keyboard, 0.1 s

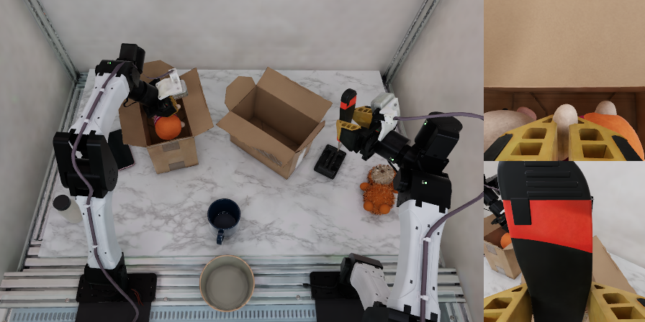R 242 599 443, -68 17 72, 73 -1 69, 35. L -177 810 629, 55 81 22, 28 8 -96, 4. Camera 973, 2 87 49, 100 -3 0

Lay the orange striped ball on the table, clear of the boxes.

R> x35 L> d2 r11 s1 i3 q1 j2 x4
